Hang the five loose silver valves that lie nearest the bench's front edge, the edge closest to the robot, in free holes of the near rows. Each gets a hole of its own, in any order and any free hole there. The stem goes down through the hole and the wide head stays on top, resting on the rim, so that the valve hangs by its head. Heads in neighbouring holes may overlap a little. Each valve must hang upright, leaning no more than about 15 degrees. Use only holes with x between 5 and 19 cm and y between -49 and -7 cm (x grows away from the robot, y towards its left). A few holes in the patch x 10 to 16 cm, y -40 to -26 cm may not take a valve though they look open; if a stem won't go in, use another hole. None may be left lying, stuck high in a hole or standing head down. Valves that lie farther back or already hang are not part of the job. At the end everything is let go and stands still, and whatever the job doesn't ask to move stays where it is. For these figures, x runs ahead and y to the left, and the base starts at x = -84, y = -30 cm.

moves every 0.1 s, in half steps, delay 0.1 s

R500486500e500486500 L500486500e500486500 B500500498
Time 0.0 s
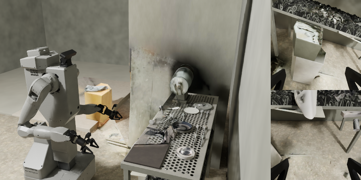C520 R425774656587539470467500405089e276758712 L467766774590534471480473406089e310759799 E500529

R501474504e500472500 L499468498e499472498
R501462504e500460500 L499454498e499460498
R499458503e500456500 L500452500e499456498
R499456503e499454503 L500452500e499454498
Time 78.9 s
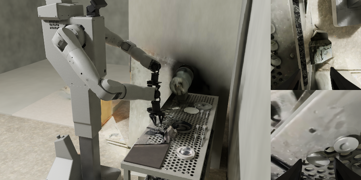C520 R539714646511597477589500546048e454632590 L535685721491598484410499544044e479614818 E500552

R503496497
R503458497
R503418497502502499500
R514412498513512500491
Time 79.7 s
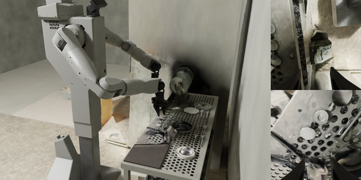C520 R545696645508600494595495530039e454629585 L535685721491598484410499544044e479614818 E500552

R515496493527526506500
R518496492527528506500
R523494488525528507500
R524496490525528505500
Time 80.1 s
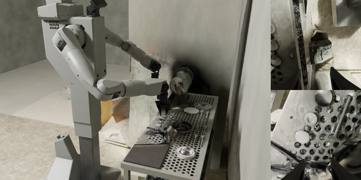C520 R548695644503599512599496511039e452631586 L535685721491598484410499544044e480614818 E500552

R523496495527528504500
R521504501527528506500
R520508504527526506500
R513518508518516505500
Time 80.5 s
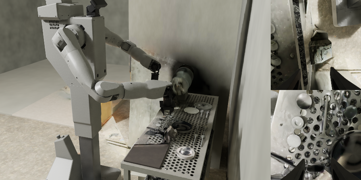C520 R553694642504596528600498493039e450634588 L535685721491598484410499544044e480614818 E500552

R504524511507508502500
R502522514
R501516515504502501500
R503512510
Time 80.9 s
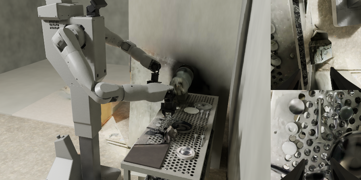C520 R555698644505594533599499486039e450636591 L535685721491598484410499544044e480614818 E500552

R502512508
R502512508503502501500
R503510510
R501506508
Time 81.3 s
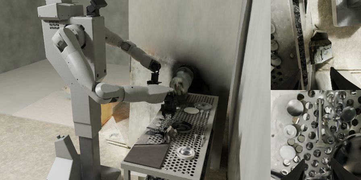C520 R555702645505594534599500485039e450637593 L535685721491598484410499544044e480614818 E500552

R501500504
hold
R503496501
R503496501
R503494501
R501496502
R501496502
R501496502
R500496500
R500496500
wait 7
R504518505
R508538512
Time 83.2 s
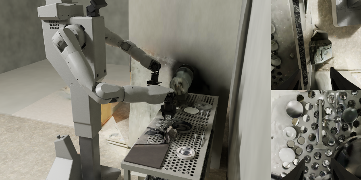C520 R556703645505594534599500485039e451638594 L535685721491598484410499544044e480614818 E500552

R506546517
R500542521500498500500
R497538518
R498536513
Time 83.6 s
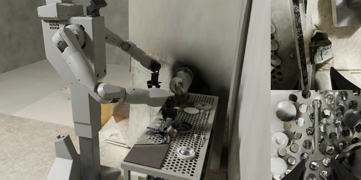C520 R558710648506593535599500485039e452639599 L535685721491598484410499544044e480614818 E500552

R499526509
R498518507
R499508503
hold
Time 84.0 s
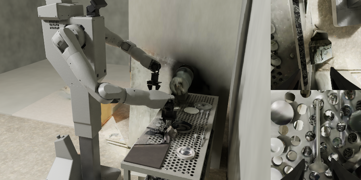C520 R558715649506593535599500485039e452640601 L535685721491598484410499544044e480614818 E500552

R500502500497500499460
R500502500497500499460
R498500501500500500472
R498500501500500500473
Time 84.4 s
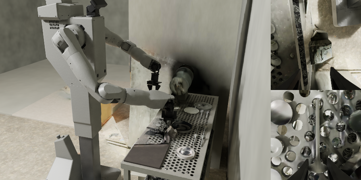C520 R558715649506594535599499485028e452640601 L535685721491598484410499544044e480614818 E500552

R498500501500500500473
R498458501494496500490
R498418501487494498490
R501392497482488495490
R516384484478488490490
R519402473471486488490
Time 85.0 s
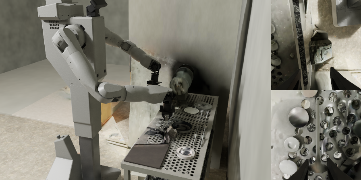C520 R554704651503597525600499492028e453637597 L535685721491598484410499544044e480614818 E500552

R512426471467484490490
R505448475468482492490
R503458478468482493490
R504464473468482493490
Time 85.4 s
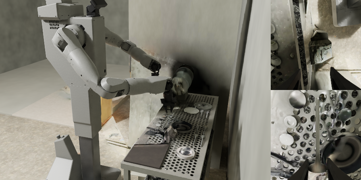C520 R556692646508600504600492505028e458629591 L535685721491598484410499544044e480614818 E500552

R505466475468482492490
R508464474467482490490
R508466474468484492490
R508468474468484492490
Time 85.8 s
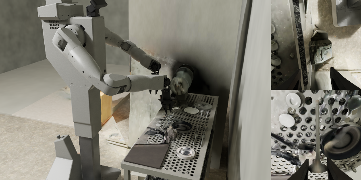C520 R555689642514597481597490521028e461623588 L535685721491598484410499544044e480614818 E500552

R507472475468484492490
R503474478470482491490
R505474477470482491490
R505476477468482492490e518462492
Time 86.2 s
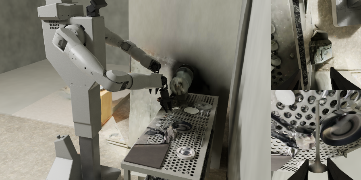C520 R555687637524588459593492537028e464618587 L535685721491598484410499544044e480614818 E500552

R505478477466484492490e517468494
R506478479468482492490
R506482487470482491490
R503492497482488495490
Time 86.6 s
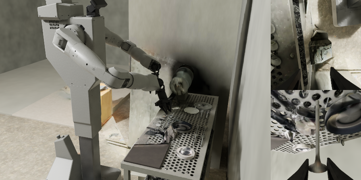C520 R555686631532577444588497547028e466614586 L535685721491598484410499544044e479614818 E500552

R501500504493496498490e489524510
R502504506497498499490e482534510
R493516504
R487522500497500503490
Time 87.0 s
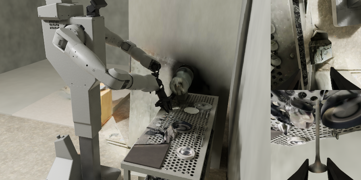C520 R555687632537572441585498552028e465617587 L535685721491598484410499544044e479614818 E500552

R496514499496500499490
R501504502e489522510
R503496503e489518506
hold
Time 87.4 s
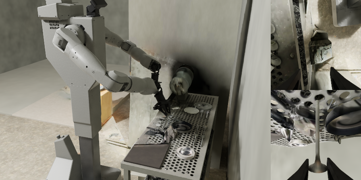C520 R554689632538570440585499552028e464620588 L535685721491598484410499544044e479614818 E500552

R495504497
R501494497
R503492497
R501494497
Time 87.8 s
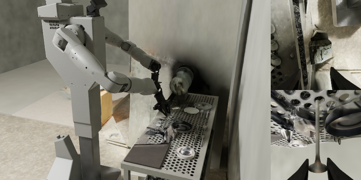C520 R554690633537571440585499552028e463621589 L535685721491598484410499544044e479614818 E500552

R501494497
R499496498
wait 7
R499502503500498500507
R497508505
R497510503
R497510505
R497514505e487522513
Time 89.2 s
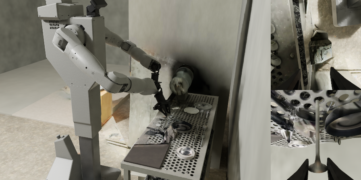C520 R554690633538571440585499553028e462622589 L535685721491598484410499544044e479614818 E500552

R498512507e487524513
R492520507
R492520507
R497510505
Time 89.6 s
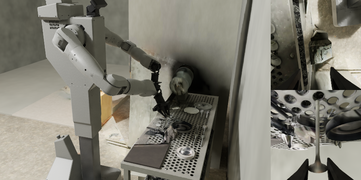C520 R553694633537571440585500552028e461626591 L535685721491598484410499544044e479614818 E500552

R500508506
R500510506
R499510504e491516511
R498510507505500503500e488516508
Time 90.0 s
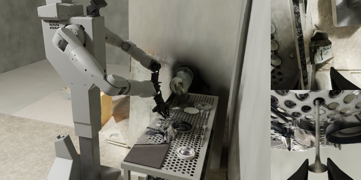C520 R553695634538571440585499553028e460627592 L535685721491598484410499544044e479614818 E500552

R490518509509500508500
R490516509509500508500
R492512509509500508500
R494510506506500504500
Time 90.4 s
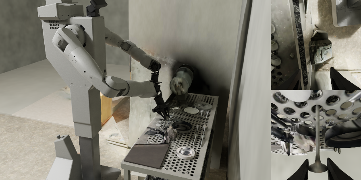C520 R553698635535575444585499553028e459629592 L535685721491598484410499544044e479614818 E500552

R490514508511500507500
R489514512516500510500
R487516513516500512500
R487514513516500512500
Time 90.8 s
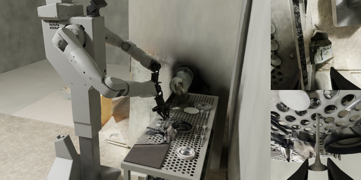C520 R552699637531580450585499552029e458630592 L535685721491598484410499544044e479614818 E500552

R489512510511500507500
R487514511511500507500e500492494
R487514513514498510500e500492494
R489510510516500512500
